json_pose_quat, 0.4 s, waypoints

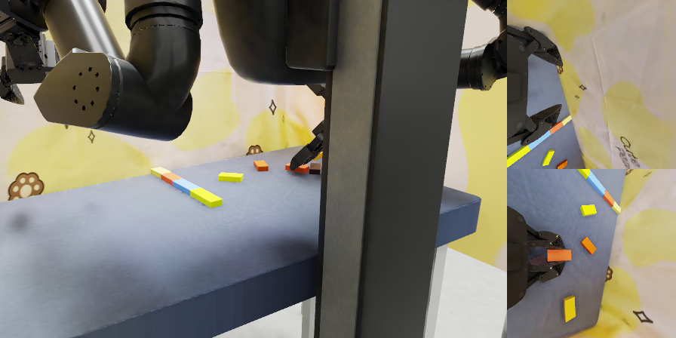R 283 -225 16, 62 26 -74, 39 -92 0, 27. L 368 334 213, 76 -22 -61, -25 -97 3, 92. Camera -566 442 332, 81 -51 -29, -53 -85 0
{"right": {"position": [0.283, -0.225, 0.016], "rotation": [0.072, -0.914, -0.184, -0.354], "gripper": 0.027}, "left": {"position": [0.368, 0.334, 0.213], "rotation": [0.070, 0.890, -0.105, 0.438], "gripper": 0.092}}

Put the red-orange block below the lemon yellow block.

{"right": {"position": [0.285, -0.219, 0.053], "rotation": [0.073, -0.912, -0.184, -0.360], "gripper": 0.016}}
